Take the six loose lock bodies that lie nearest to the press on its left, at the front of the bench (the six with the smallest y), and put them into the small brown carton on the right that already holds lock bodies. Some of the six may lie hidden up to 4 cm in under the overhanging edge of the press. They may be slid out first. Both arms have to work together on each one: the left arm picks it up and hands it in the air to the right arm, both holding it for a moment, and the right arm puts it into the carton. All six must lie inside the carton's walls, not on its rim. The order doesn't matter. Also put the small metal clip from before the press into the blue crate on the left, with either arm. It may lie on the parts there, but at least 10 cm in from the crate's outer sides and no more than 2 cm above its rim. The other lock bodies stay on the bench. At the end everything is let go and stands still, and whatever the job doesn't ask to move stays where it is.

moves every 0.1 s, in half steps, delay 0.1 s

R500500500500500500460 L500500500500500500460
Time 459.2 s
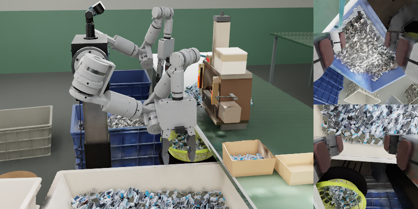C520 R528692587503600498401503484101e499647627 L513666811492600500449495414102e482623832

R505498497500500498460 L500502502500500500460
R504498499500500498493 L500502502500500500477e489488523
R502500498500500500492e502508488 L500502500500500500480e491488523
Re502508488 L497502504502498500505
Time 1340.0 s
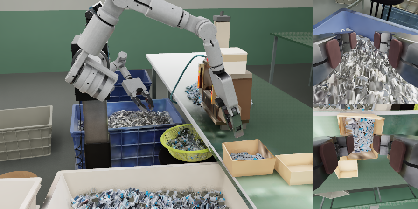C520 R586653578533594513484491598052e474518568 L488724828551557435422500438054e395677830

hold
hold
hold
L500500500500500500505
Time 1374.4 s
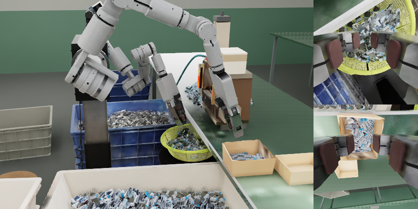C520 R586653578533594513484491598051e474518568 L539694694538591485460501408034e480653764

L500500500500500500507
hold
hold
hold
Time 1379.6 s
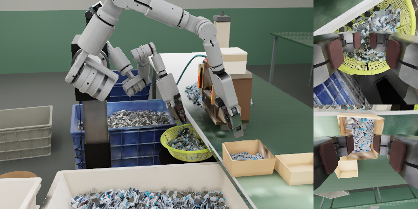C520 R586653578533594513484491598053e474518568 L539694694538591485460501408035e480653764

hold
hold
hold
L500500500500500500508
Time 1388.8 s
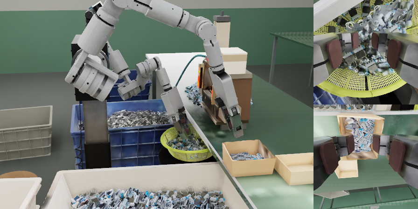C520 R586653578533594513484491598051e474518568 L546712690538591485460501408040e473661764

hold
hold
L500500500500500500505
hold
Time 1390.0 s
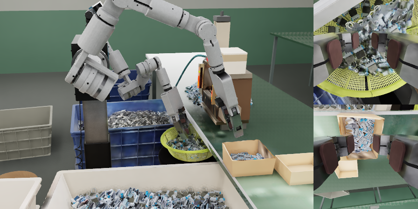C520 R586653578533594513484491598051e474518568 L546712690538591485460501408037e473661764

hold
L500500500500500500507
hold
hold
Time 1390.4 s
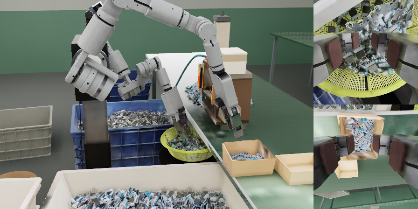C520 R586653578533594513484491598052e474518568 L546712690538591485460501408036e473661764

hold
L500500500500500500507
hold
hold
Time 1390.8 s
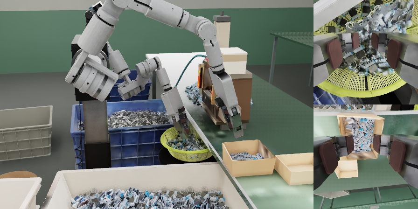C520 R586653578533594513484491598053e474518568 L546712690538591485460501408036e473661764

L500500500500500500505
L500500500500500500505
hold
hold
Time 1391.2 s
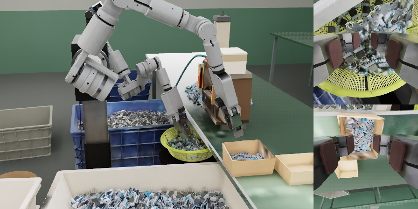C520 R586653578533594513484491598051e474518568 L546712690538591485460501408034e473661764

L500500500500500500507
hold
hold
hold
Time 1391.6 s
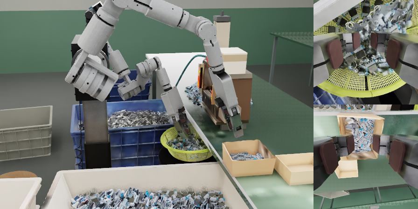C520 R586653578533594513484491598052e474518568 L546712690538591485460501408033e473661764

L500500500500500500507
hold
hold
hold
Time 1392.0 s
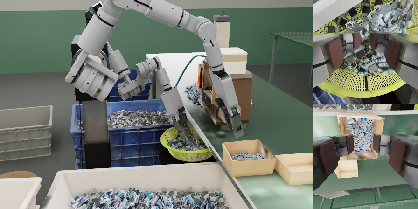C520 R586653578533594513484491598053e474518568 L546712690538591485460501408032e473661764

L500500500500500500508
hold
hold
L500500500500500500505
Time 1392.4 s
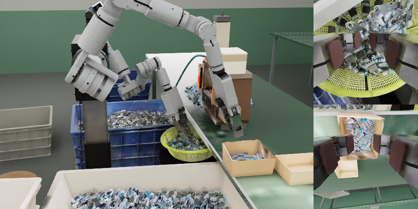C520 R586653578533594513484491598052e474518568 L546712690537591485460501408035e473661764

hold
hold
hold
L500500500500500500507
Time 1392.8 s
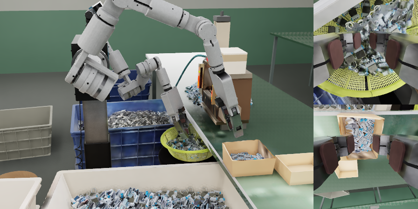C520 R586653578533594513484491598051e474518568 L546712690537591485460501408035e473661764

hold
hold
hold
L497504510500500500489
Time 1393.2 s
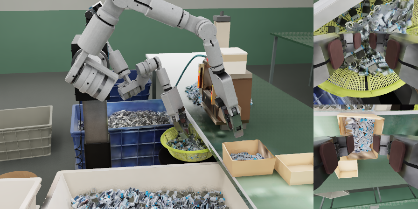C520 R586653578533594513484491598053e474518568 L546712690537591485460501408035e473661764

L493508517500500500482
L493510517
L496508516
L496508516
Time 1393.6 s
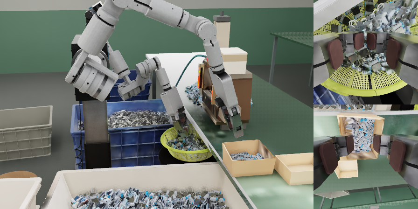C520 R586653578533594513484491598052e474518568 L545713693538591485461501408016e473662767

L496506512
L497508510
L497510508
L497510508
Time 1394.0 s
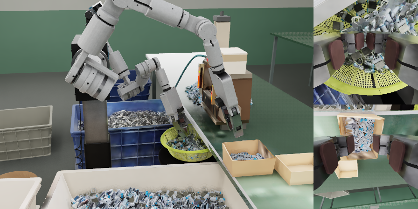C520 R586653578533594513484491598051e474518568 L545715695538591485461501408019e472664769

L497508508
L497506506
L499506504
L500508502
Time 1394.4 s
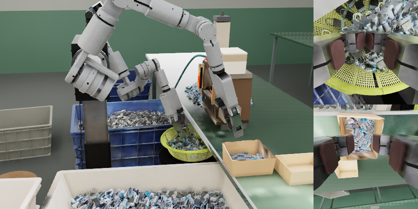C520 R586653578533594513484491598052e474518568 L544716697538591485461501408017e471665770

L500508502e489510494
L500504502e489508490
L498506500
L500506498
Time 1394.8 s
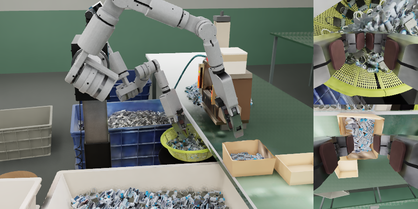C520 R586653578533594513484491598053e474518568 L544718697538591486461502408018e469666770

L500506500
L500504500
L500504500
L500504500
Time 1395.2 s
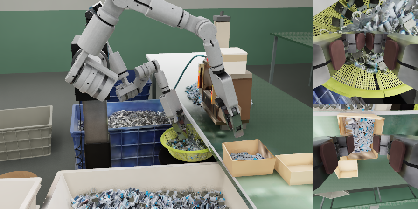C520 R586653578533594513484491598052e474518568 L544718697538591485461501408018e469667770

L498506500
L500506500
L500504500
Le491506491
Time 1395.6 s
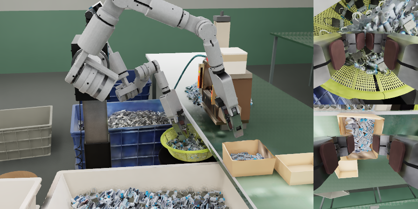C520 R586653578533594513484491598052e474518568 L545718696539591485461501408018e468667770

L500504502e489508490
L498506498
L498506500
L498504500
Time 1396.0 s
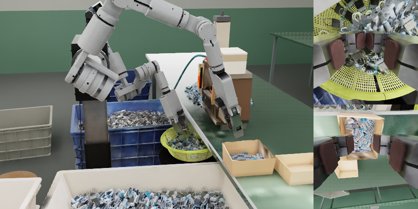C520 R586653578533594513484491598053e474518568 L545718696539591485460502408017e467668769

L498504500
L498504502
L498504500
hold
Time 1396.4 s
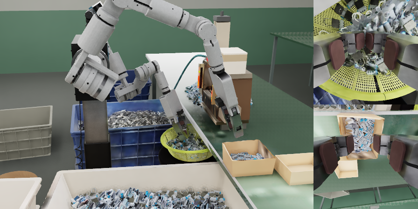C520 R586653578533594513484491598052e474518568 L545718696539591484460501408017e467668769

hold
hold
hold
hold
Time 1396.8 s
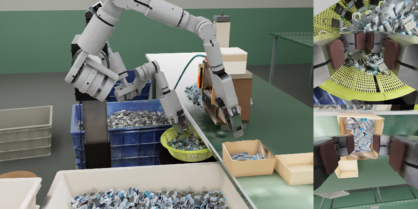C520 R586653578533594513484491598051e474518568 L545718696539591484460501408017e467668769

hold
hold
hold
hold
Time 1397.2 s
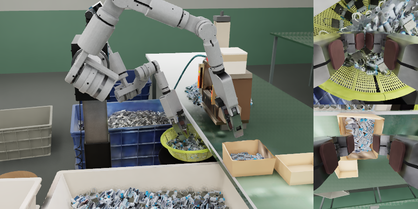C520 R586653578533594513484491598052e474518568 L545718696539591484460501408017e467668769

hold
hold
hold
hold
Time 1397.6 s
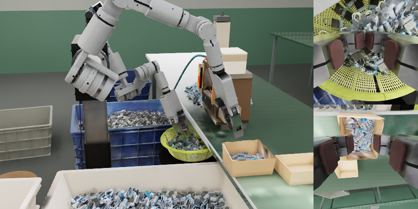C520 R586653578533594513484491598053e474518568 L545718696539591484460501408017e467668769

hold
hold
hold
hold
